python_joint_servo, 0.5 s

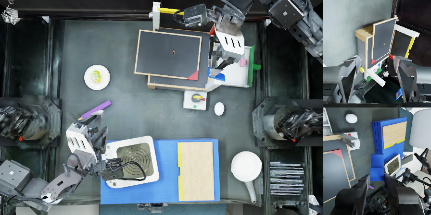R joints -45 6 -12 38 107 -26, 138 -139 308, -57 24 -79, -79 9 60, 26. L joints -31 -11 21 49 87 -29, 1 150 271, 69 -34 -64, 69 2 73, 52. Camera -4 5 848, 8 -2 -100, 0 -100 2
right.servo_j([-0.787, 0.098, -0.202, 0.666, 1.874, -0.459])
right.gripper.move(0.026)
left.servo_j([-0.536, -0.191, 0.360, 0.858, 1.523, -0.506])
left.gripper.move(0.052)

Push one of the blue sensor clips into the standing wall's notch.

right.servo_j([-0.730, 0.252, -0.360, 0.973, 1.855, -0.305])
right.gripper.move(0.000)
left.servo_j([-0.606, -0.032, 0.348, 1.042, 1.631, -0.547])
